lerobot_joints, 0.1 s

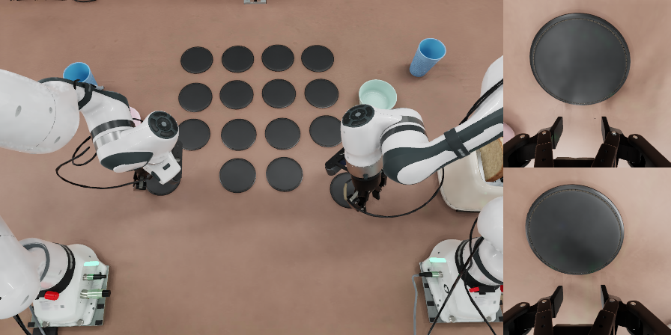R joints -39 49 75 -150 -53 116 46, 181 -312 28, -31 -30 -90, 66 -75 2, 56. L joints -49 9 7 -155 29 141 21, 274 373 29, -2 44 -90, -100 -4 0, 56. Camera -90 17 1032, 36 1 -93, -1 -100 -2
{"right_j1.pos": -38.7, "right_j2.pos": 49.1, "right_j3.pos": 74.6, "right_j4.pos": -150.0, "right_j5.pos": -53.0, "right_j6.pos": 115.8, "right_j7.pos": 46.1, "right_grip.pos": 63, "left_j1.pos": -48.6, "left_j2.pos": 8.6, "left_j3.pos": 7.3, "left_j4.pos": -154.9, "left_j5.pos": 29.4, "left_j6.pos": 140.5, "left_j7.pos": 20.9, "left_grip.pos": 63}

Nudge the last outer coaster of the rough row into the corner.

{"right_j1.pos": -38.7, "right_j2.pos": 49.6, "right_j3.pos": 74.5, "right_j4.pos": -149.7, "right_j5.pos": -52.8, "right_j6.pos": 115.8, "right_j7.pos": 45.7, "right_grip.pos": 63, "left_j1.pos": -48.6, "left_j2.pos": 8.9, "left_j3.pos": 7.2, "left_j4.pos": -154.5, "left_j5.pos": 29.3, "left_j6.pos": 140.4, "left_j7.pos": 21.0, "left_grip.pos": 63}
